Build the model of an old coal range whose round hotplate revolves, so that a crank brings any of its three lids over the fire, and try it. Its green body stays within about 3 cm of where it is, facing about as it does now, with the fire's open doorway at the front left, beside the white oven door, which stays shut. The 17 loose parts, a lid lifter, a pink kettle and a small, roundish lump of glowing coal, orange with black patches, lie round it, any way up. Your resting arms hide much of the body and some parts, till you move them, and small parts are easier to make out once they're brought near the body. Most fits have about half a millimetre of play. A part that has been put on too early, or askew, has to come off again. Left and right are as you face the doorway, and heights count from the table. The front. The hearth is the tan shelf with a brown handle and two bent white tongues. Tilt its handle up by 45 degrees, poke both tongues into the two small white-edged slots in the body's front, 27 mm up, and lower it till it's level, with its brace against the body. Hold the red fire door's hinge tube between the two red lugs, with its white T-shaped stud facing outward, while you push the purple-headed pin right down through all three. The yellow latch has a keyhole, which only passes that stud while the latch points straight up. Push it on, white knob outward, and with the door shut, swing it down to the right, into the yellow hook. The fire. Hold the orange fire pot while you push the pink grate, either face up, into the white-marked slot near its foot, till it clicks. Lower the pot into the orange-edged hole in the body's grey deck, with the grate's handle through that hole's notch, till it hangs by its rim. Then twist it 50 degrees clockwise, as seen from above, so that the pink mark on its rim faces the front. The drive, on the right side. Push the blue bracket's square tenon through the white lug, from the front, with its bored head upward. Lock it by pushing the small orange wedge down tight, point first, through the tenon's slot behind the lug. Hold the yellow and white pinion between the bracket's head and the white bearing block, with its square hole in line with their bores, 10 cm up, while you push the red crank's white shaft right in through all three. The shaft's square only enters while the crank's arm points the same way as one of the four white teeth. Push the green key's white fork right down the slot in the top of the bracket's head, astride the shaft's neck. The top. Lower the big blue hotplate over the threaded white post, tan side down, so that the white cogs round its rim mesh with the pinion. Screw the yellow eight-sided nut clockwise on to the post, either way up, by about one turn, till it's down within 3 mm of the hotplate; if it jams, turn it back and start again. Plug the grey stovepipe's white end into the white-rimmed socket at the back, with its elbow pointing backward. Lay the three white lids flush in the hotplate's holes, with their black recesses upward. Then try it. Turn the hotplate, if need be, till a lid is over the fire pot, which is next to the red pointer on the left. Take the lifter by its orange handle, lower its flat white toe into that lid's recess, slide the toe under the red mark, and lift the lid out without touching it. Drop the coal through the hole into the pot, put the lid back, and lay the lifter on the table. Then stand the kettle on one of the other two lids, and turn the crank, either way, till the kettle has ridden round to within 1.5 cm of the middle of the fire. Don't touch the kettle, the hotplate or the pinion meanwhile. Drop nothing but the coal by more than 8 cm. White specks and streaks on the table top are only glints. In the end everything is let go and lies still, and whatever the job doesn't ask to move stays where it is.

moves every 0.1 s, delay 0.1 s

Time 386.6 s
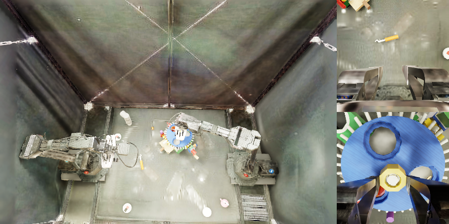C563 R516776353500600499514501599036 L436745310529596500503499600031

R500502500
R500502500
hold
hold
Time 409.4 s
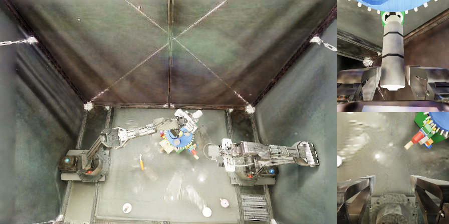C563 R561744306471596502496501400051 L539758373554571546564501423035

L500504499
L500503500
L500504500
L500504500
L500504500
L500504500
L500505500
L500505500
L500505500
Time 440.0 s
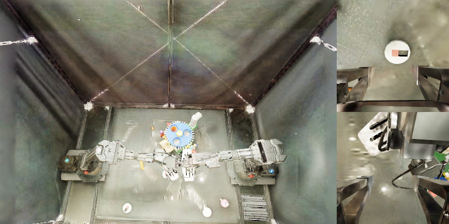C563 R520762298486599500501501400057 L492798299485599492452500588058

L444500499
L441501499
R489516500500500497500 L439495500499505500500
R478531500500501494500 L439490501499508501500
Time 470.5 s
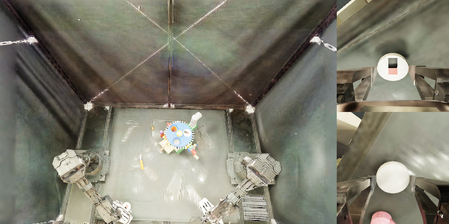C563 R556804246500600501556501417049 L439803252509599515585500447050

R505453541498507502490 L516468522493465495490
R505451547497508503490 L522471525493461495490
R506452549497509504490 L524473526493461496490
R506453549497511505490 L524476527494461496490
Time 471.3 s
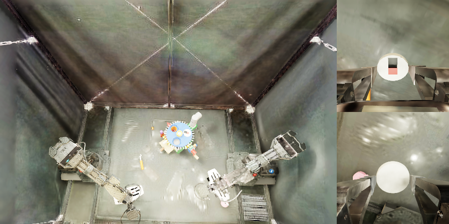C563 R558771277488599496534500406049 L450789272505599510592492539050

R504452548497516510490 L525484529496461498490
R504450547498518510490 L526485530497460498490
R503449547499519510490 L526487530497460498490
R502457541500518507490 L526487531497460498490
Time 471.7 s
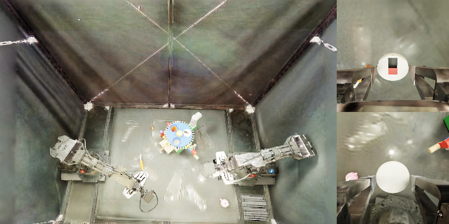C563 R560755294476597497513500401049 L457785283501600508560493579050

R502466537500516504490 L527486532497461498490
R500479521500509502490 L527486533497461498490
R499489508500503501490 L528487533498461498490
R497494499 L528486534498460498490
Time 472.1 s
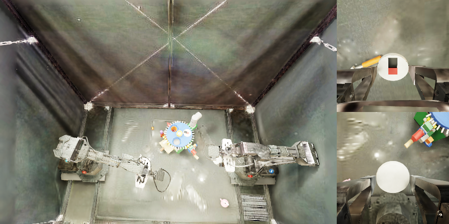C563 R562745306472596502495501400049 L464782295498600505513496599050

R497495498 L528486534498461498490
R497496498 L528487537498461498490
R497496498 L529487537498461498490
R497498498 L529487538497460498490
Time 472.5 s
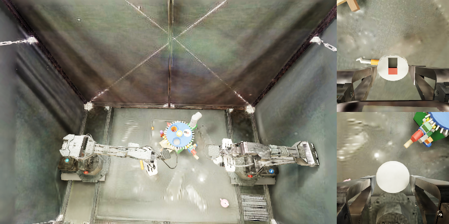C563 R562745306471596502495501400049 L472779307496600501463498593050

R498498499 L529487539497460498490
L530487541498461498490
L531487542498461498490
L531487542498461498490
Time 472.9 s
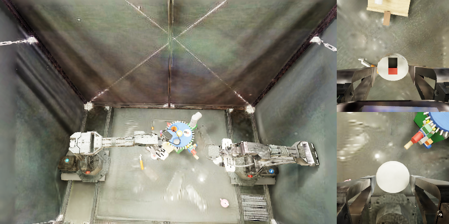C563 R561744306471596502496501400049 L481776321497600496422500562050

L531487543498461498490
L531488545498461497490
L531488545497461497490
L532488547497461497490
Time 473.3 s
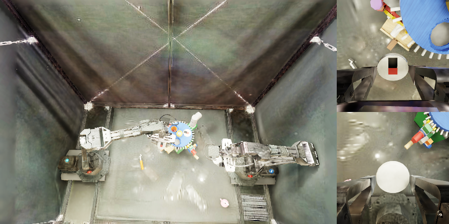C563 R561744306471596502496501400049 L490774336500600492401501515050

L532489548497461497490
L533492549497461497490
L534495548497461497490
L529499541497466498490
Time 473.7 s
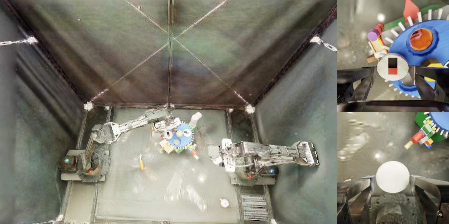C563 R561744306471596502496501400049 L501774352506599488407501464050

L525501535497471499490
L516498520498484498490
L508493509500494498490
L505493504
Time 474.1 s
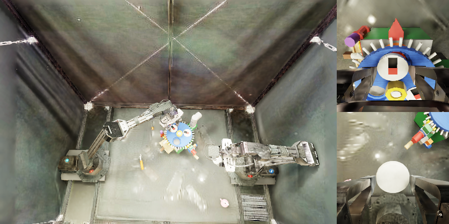C563 R561744306471596502496501400049 L508776362509599486422498437050

L504492504
L503493504
L503492503
L502493502
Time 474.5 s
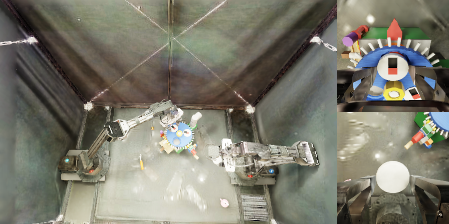C563 R561744306471596502496501400049 L508776362509599486423498437050

L502494502
L501495501
L501495501
L500498500
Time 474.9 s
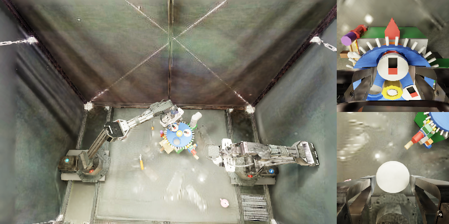C563 R561744306471596502496501400049 L509775362510599487423500437050

L499498500
hold
hold
hold
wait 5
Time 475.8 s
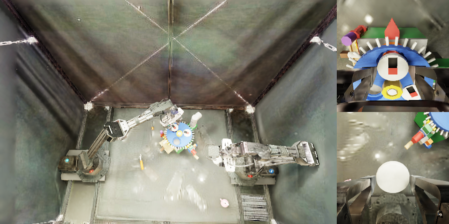C563 R561744306471596502496501400049 L509775363510599487423500437050

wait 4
L499500499
hold
hold
L499502500
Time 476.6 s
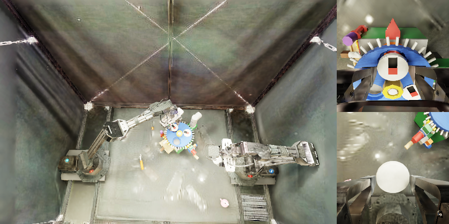C563 R561744306471596502496501400049 L508775362511599487423500436050

L499504501
L499504500
L499504500500500501490
L500503500
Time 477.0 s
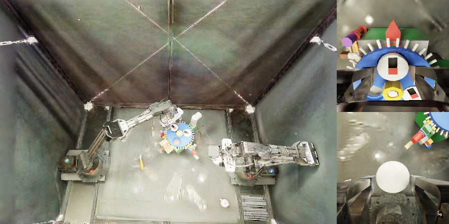C563 R561744306471596502496501400049 L508776363510599487423500436050

L500503500
L501503500
L501504500
L500505500
L500506500
L501506500
L501506499501500500490
L501505500
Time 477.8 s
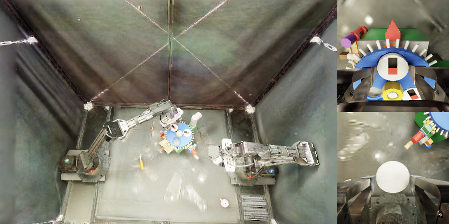C563 R561744306471596502496501400049 L508777363511599487423500436050

L501505500
L500504499
L500504499
L500504499
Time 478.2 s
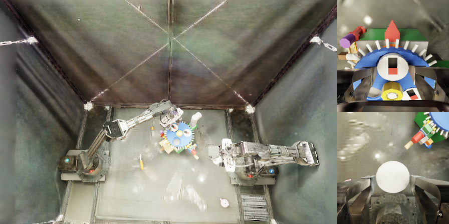C563 R561744306471596502496501400049 L508777363511599488423501436050

L500503500
L500503500
hold
L501502500
L501502500
L500503500
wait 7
L500500500
L500499501
L500499501500500500514
L500498501500500500510
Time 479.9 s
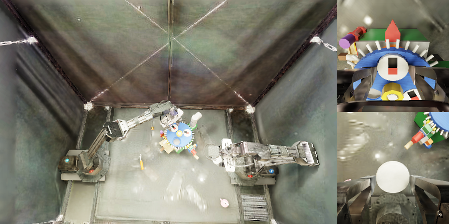C563 R561744306471596502496501400049 L508778363510599488423500436050

L500499501500500500508
hold
hold
hold
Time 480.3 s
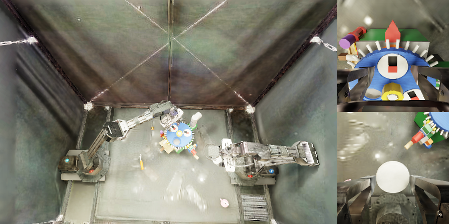C563 R561744306471596502496501400049 L508778363510599488423500436057

hold
hold
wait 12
L501495499
L501491500501501499500
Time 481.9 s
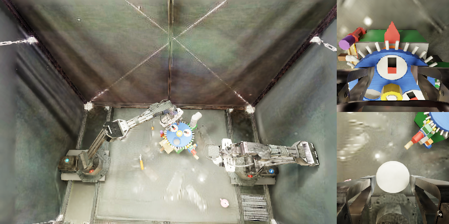C563 R561744306471596502496501400049 L508777363510599488423500436058

L499485501
L498481502500500500500
L497474502
L496471503
